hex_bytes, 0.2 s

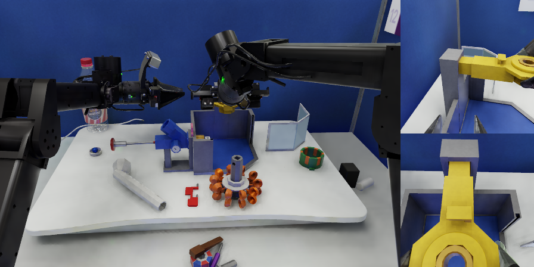R 64 302 708, -5 61 79, 100 1 6, 64. L -56 299 771, 96 8 26, 26 -1 -96, 28. Camera 465, 0 48 88, 100 0 0

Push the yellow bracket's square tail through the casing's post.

82F80283B800800800BB8800800800800800800AC9
